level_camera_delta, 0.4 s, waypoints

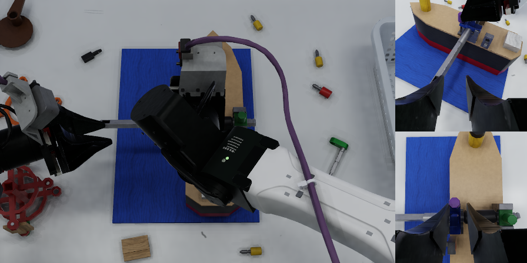R 3 715 327, -3 54 84, 100 1 2, 24. L -142 718 284, 90 13 41, 42 -13 -90, 29. Camera 860, 1 93 37, 100 -1 0

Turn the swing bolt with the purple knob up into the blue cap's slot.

R496505508500499501499 L500500500500500500501
